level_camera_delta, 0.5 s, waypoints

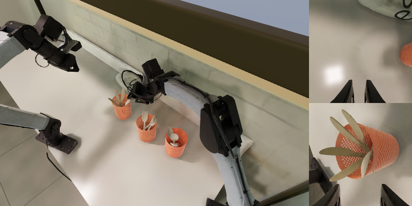R -99 558 523, -68 69 24, 73 67 11, 43. L -351 445 597, 21 87 44, 90 0 -44, 15. Camera 713, 0 75 66, 100 0 0

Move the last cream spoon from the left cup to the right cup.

R479523510502500499501 L500500500500500500501
